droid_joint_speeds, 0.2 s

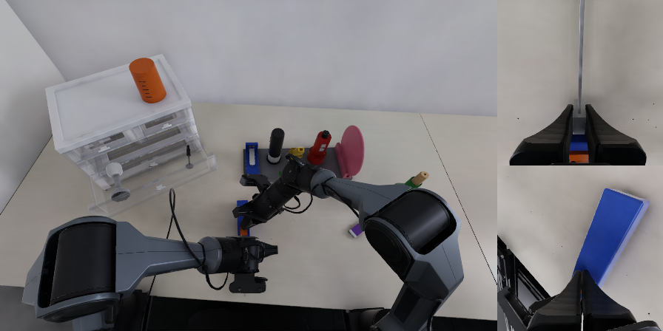R joints 28 113 -64 49 52 -23, 219 17 57, -28 53 -80, 33 -74 -59, 0. L joints -74 107 -53 24 39 87, 157 16 26, 26 3 -96, -9 100 0, 11. Camera 3 -2 709, 53 3 -85, 7 -100 1

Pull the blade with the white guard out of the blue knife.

[0.00, -0.01, 0.00, 0.00, -0.01, 0.00, 1.00, 0.08, 0.02, -0.05, -0.07, 0.03, 0.14, 1.00]
